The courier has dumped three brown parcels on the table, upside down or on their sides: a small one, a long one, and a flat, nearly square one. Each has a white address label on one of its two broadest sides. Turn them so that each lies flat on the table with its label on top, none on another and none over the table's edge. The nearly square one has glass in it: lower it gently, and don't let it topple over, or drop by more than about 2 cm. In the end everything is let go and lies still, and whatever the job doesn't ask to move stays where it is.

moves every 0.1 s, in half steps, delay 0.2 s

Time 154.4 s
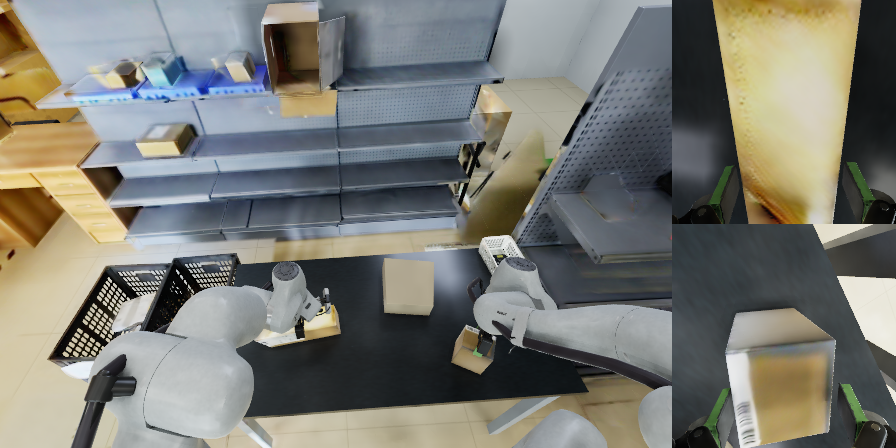C546 R603746348495599485456485412087e615611262 L459755374499600507518507402088e438613284

R498512494522502495500 L496526504
R500516498526502491500 L496526504
R498514494520502495500 L496524504
R495508490512502497500 L496522504
R495502490506502502500 L496520504
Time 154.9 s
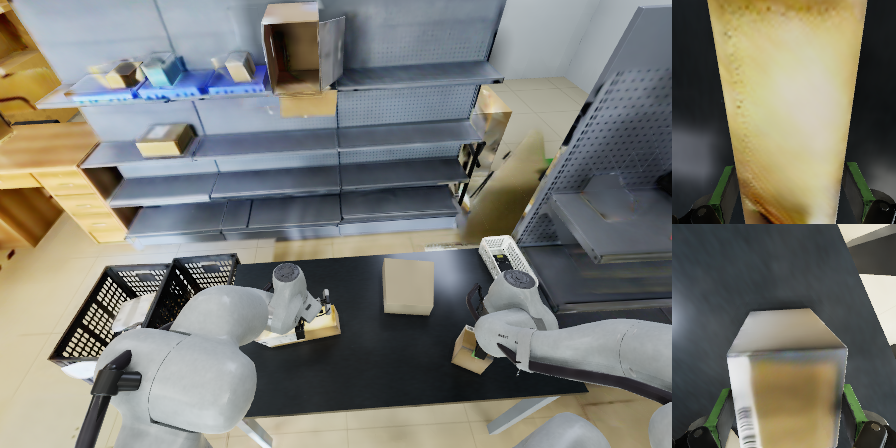C546 R603749349501600498455498410087e616611259 L459756374499600507518507402088e439613286

R498498494 L496518504
R500498494 L496516504
R500500494 L496512504
R500500492 L498506504
R498500492
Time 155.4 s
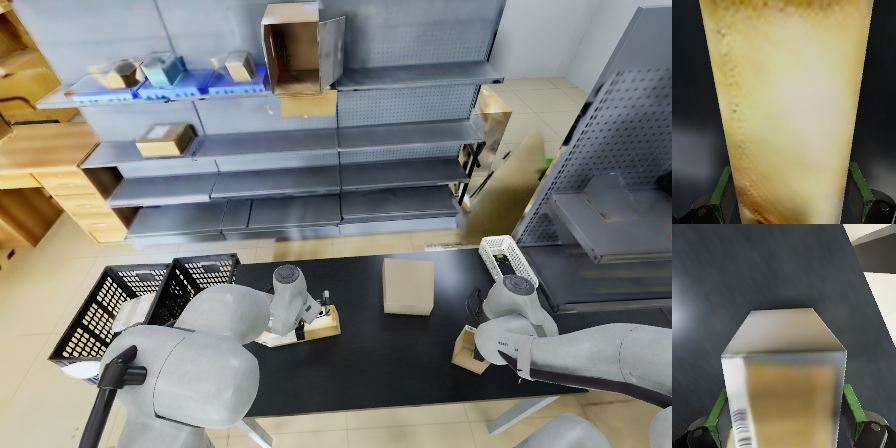C546 R603749349500600499455499411087e615611257 L459759374499600507517507402088e439614287

R498500494 L502496504
R498500496 L502494504
L502496502
hold
hold
